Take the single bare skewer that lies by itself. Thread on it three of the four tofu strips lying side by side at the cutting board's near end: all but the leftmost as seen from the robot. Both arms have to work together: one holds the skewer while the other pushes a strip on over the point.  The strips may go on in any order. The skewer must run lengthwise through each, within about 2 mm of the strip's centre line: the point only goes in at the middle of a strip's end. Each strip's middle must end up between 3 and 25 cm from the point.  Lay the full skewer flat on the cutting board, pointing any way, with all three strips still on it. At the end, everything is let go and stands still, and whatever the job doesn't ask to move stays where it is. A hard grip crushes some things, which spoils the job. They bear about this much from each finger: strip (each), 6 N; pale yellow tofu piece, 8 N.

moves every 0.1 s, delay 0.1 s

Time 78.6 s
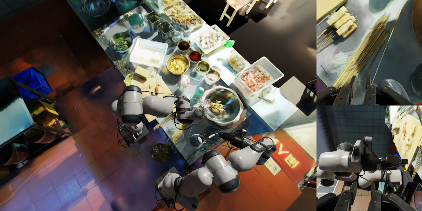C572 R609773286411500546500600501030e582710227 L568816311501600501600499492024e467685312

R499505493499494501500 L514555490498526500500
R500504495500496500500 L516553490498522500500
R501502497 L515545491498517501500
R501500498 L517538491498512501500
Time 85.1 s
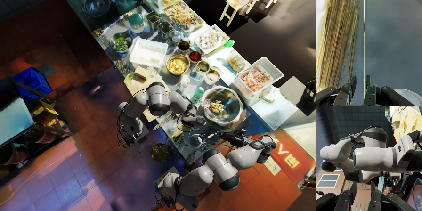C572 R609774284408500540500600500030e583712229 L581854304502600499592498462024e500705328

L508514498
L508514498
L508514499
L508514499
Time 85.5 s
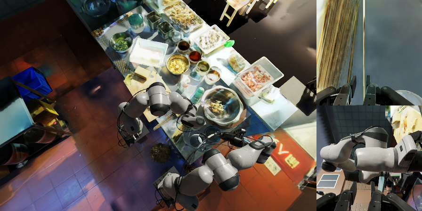C572 R609774284408500540500600500030e583712229 L581855304502600499592498462024e501706328

L508514498
L508514498
L508514498
L508514498
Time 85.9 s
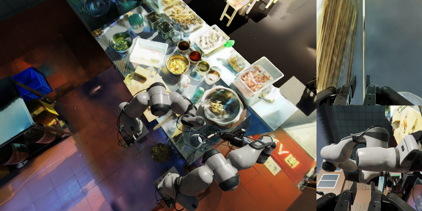C572 R609774284408500540500600500030e583712229 L581856304502600499592498462024e502706328

L508514498
L508514498
L508514498
L508514499
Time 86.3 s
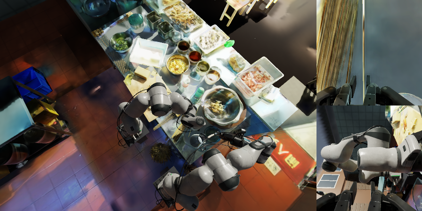C572 R609774284408500540500600500030e584712229 L581857304502600499592498462024e502707328

L508515499
L507515499
L507515498
L500500500
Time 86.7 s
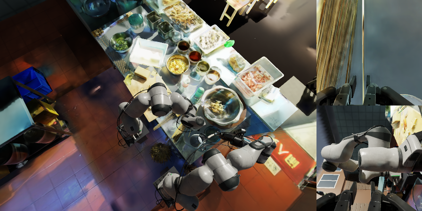C572 R609774284408500540500600500030e584712229 L581858304502600499592498462024e503708328

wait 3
L500502500501500501500
L500504500501500503500
L500504500
L500504500
L501504499
L501504499
L502504499
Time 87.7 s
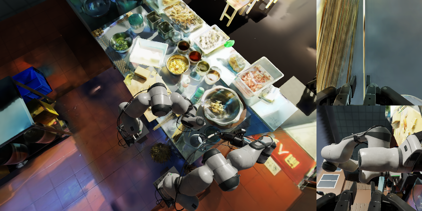C572 R609774284408500540500600500030e584712229 L581858305501600500592499462024e503708328

L503504498
L503504498
L502504499
L501503500
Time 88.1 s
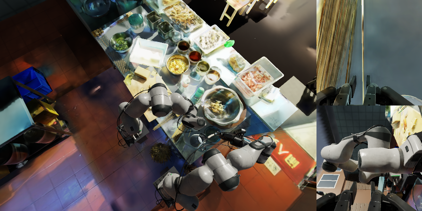C572 R609774284408500540500600500030e584712229 L581858304500600500592501461024e503708327

L500503500
L499503500
L499503500500500500476
L499503500500500500476
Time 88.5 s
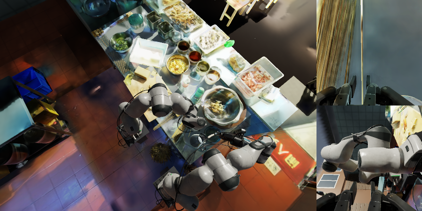C572 R609774284408500540500600500030e584712229 L582858304500600500592501462022e504708327

L499503500499500500480
L498500499499500500489
L498497499
L498497499
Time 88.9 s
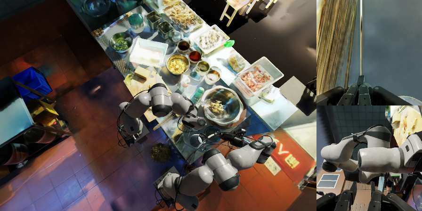C572 R609774284408500540500600500030e584712229 L582858304499600500592501462001e504708327

L498497499
L498497499
L498497499
L498497499
L498497499
L498497500
L498497500
L498497500
L498498500
L498498500
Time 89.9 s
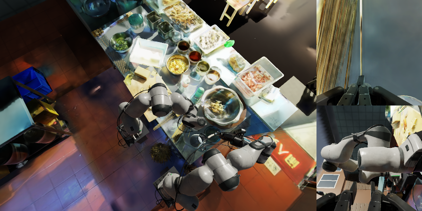C572 R609774284408500540500600500030e584712229 L582858304499600500592501462001e503708328

L498498500
L499498500
L500498500
hold
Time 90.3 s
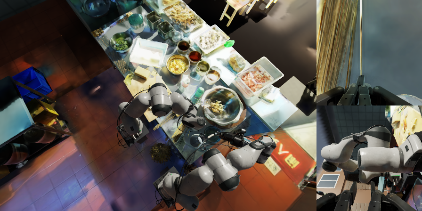C572 R609774284408500540500600500030e584712229 L581858304499600499592501461001e503708328

L501498501
hold
hold
hold
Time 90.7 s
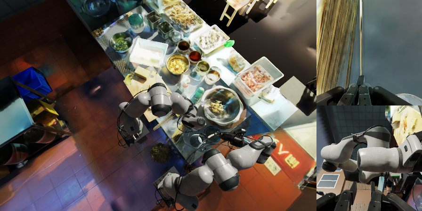C572 R609774284408500540500600500030e584712229 L581857304499600500592500461001e503707328

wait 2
L500496500
L500491500
L493478503
L486466505
L482463507
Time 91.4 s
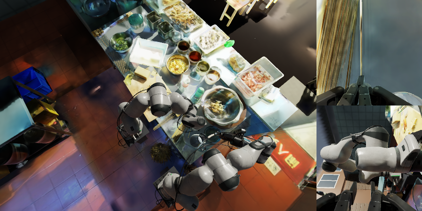C572 R609774284408500540500600500030e584712229 L581855304500600499593499462001e501706327

L473462512502495501498
L465463515502490502498
L466471513502490502498
L469466512502486502498
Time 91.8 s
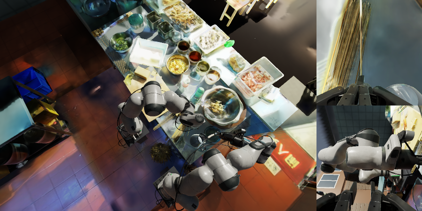C572 R609774284408500540500600500030e584712229 L576845307501600498595498468001e492698326

L474461510502483502498
L481466506502485502498
L488460504503483502498
L493455502502480502498
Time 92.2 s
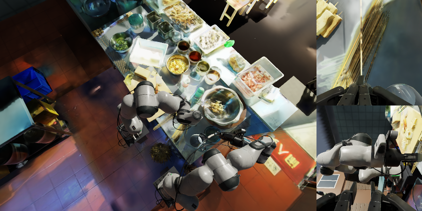C572 R609774284408500540500600500030e584712229 L570836310501600498598499481001e482691322

L496462500502483502498
L498458500502481501498
L499455500502479501498
L500463499501483502498
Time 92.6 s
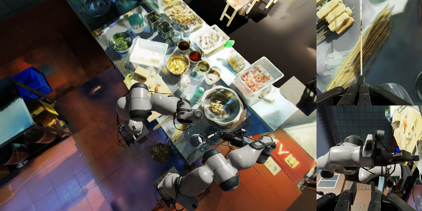C572 R609774284408500540500600500030e584712229 L569825310501600499600499499001e474687316

L501458499501482502498
L502454498501480502498
L503461497500482502498
L504457496501481501498
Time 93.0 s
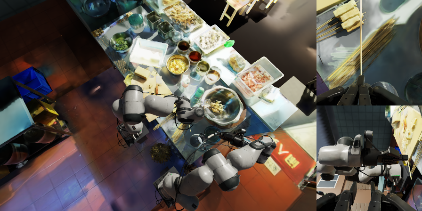C572 R609774284408500540500600500030e584712229 L569814311501600499599499516001e467685312

L503454496500479502498
L503461496500483502498
R491500504 L503457496500481502498
R482500508 L503454497500479502498
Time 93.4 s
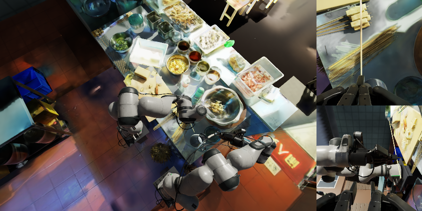C572 R609774284408500540500600500030e583712229 L569803311501600500594499534001e461684308

R480500508 L503461497500482502498
R473500511 L504457498500487501498
R468499512 L504454498500491502498
R468497511 L503457499500493502498
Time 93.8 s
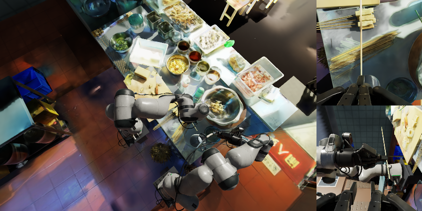C572 R605775287408499539499600500030e582711230 L570792310501600500588499547001e456683305

R465495511 L504452499500495502498
R463495511 L504450499500496502498
R465495510 L504453500500497502498
R460495512500503499500 L503465500500497502498
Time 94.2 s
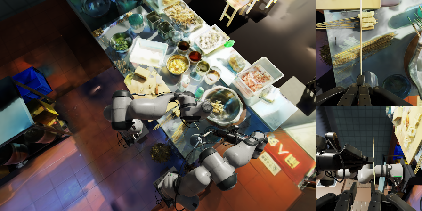C572 R597775291407499538499600500030e578708230 L570780309501600500587499550001e453683303

R457495513500503500500 L503479501
R463495510500503500500 L502490501499498502498
R465494510500503500500 L502495501499498502498
R469494509500504500500 L502496501499498502498
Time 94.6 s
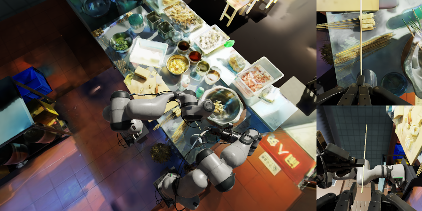C572 R588775294407500537500600500030e573704229 L571774309501600500587498550001e452683302

R472495509500504500500 L502496501
R476494508500504500500 L503496501
R479494507500505501500 L503497501
R482494507500505501500 L503499500
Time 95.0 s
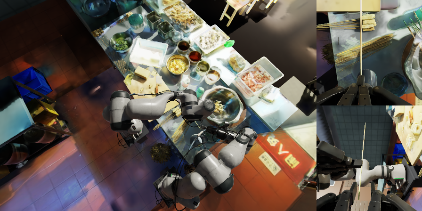C572 R581775297407501537501600500030e569701228 L570773309500600500586500551001e452683303

R483495506501505501500 L503501500
R484495506501504501500 L502501500
R484495506500504500500
R484496506500504500500
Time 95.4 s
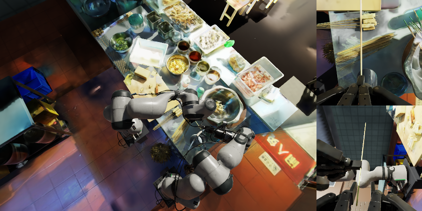C572 R578775298407500537500600500030e568700227 L571773309500600499585501552001e453683304

R486495506500504500500
R489495504500504501500
R492495503500504501500
R494496503500504501500
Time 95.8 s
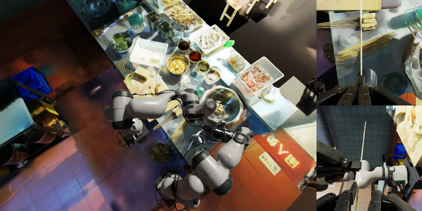C572 R576775299407500537500600500030e567699226 L571773309500600499586501552001e453683304

R494496503501504500500
R495496503501504500500
R495496501500503500500
R496496500
